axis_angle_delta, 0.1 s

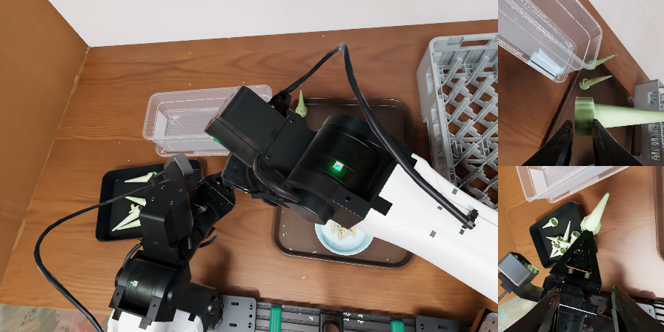R 211 138 297, 27 52 -81, -20 -80 -57, 37. L 241 200 195, 83 -18 -52, 27 -68 68, 14. Camera 40 24 754, 37 22 -91, 10 -98 -19

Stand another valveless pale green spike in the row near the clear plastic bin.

right position: 0.3 0.0 -1.6; rotation: -0.70 0.45 -0.55 2.8; gripper: 3.8
left position: -0.1 -1.1 1.4; rotation: -0.94 -0.32 0.08 7.0; gripper: 0.7
